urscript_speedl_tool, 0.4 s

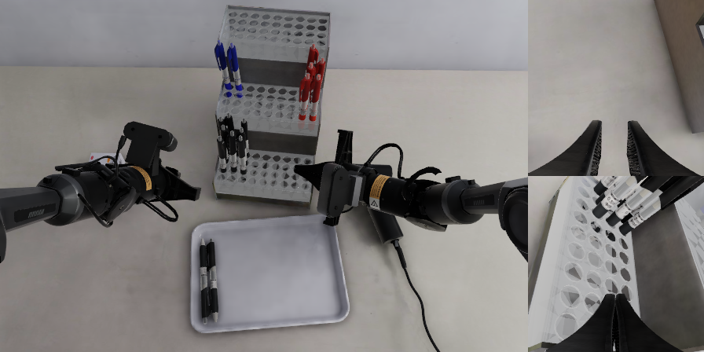R 59 643 408, -78 38 49, 14 -66 74, 0. L -182 650 401, 18 78 60, 95 2 -31, 18. Camera 718, -1 85 52, 100 2 0

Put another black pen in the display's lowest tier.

speedl(in_tool([0.000, 0.000, 0.000, 0.00, 0.00, 0.00]), a=5) # right
rq_move(255) # right
speedl(in_tool([-0.095, 0.039, -0.042, 0.12, -0.58, -0.35]), a=5) # left
rq_move(212) # left
